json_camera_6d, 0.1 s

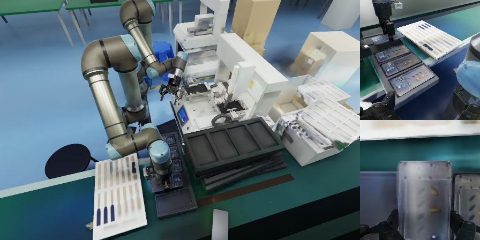R -70 315 882, 2 66 75, -22 -73 64, 75. L -76 -104 1073, -30 95 -2, -93 -29 24, 87. Camera 963, 0 -66 -75
{"right": {"position": [-0.070, 0.315, 0.882], "rotation": [-0.975, 0.181, -0.131, -0.223, -0.732, 0.644], "gripper": 0.075}, "left": {"position": [-0.076, -0.104, 1.073], "rotation": [-0.225, -0.095, -0.970, -0.926, -0.288, 0.244], "gripper": 0.087}}

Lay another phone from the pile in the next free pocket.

{"right": {"position": [-0.071, 0.315, 0.885], "rotation": [-0.974, 0.183, -0.133, -0.225, -0.732, 0.643], "gripper": 0.034}, "left": {"position": [-0.076, -0.104, 1.074], "rotation": [-0.224, -0.095, -0.970, -0.926, -0.289, 0.242], "gripper": 0.088}}
